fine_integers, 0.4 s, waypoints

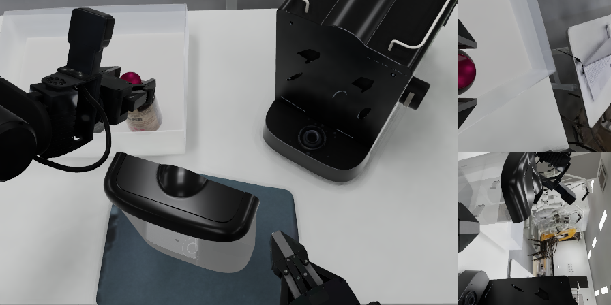R 313 -45 173, 88 46 -9, 45 -89 -10, 0. L 592 175 131, 68 -28 -67, -39 -92 0, 56. Camera 130 -9 843, 42 4 -90, 0 -100 -4
31306,-4525,17285,-20319,-3940,-18138,0,59205,17479,13133,26851,-5463,11845,5599

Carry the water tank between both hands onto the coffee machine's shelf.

31309,-4530,17288,-20323,-3955,-18136,0,58545,17738,14242,26903,-5477,11811,5582
